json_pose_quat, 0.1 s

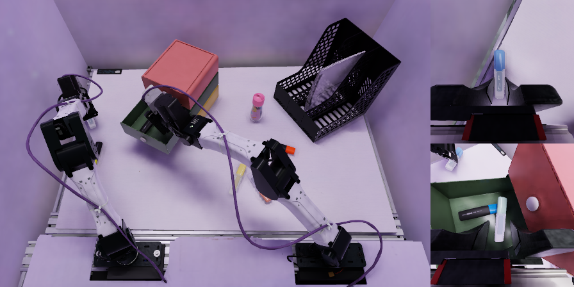R 435 218 127, 71 54 -45, 68 -69 25, 50. L 512 539 21, 56 31 -77, 49 -87 0, 25. Camera -171 25 972, 50 2 -86, 1 -100 -1
{"right": {"position": [0.435, 0.218, 0.127], "rotation": [0.095, -0.763, -0.380, -0.514], "gripper": 0.050}, "left": {"position": [0.512, 0.539, 0.021], "rotation": [0.085, -0.909, -0.238, -0.331], "gripper": 0.025}}

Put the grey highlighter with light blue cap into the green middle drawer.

{"right": {"position": [0.426, 0.204, 0.154], "rotation": [0.091, -0.770, -0.365, -0.515]}, "left": {"position": [0.513, 0.540, 0.023], "gripper": 0.000}}
